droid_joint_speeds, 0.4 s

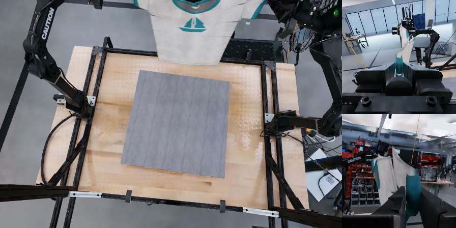R joints -73 67 75 14 -56 11, 253 -236 526, 27 94 19, 95 -29 11, 12. L joints 75 90 112 -35 73 -160, 271 207 532, 0 -100 -4, -99 1 -15, 12. Camera -305 20 1022, 32 2 -95, 9 -100 1

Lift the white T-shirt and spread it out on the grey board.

[-0.01, 0.03, 0.04, -0.02, 0.02, 0.01, 1.00, 0.00, 0.01, 0.01, 0.04, -0.03, -0.05, 1.00]
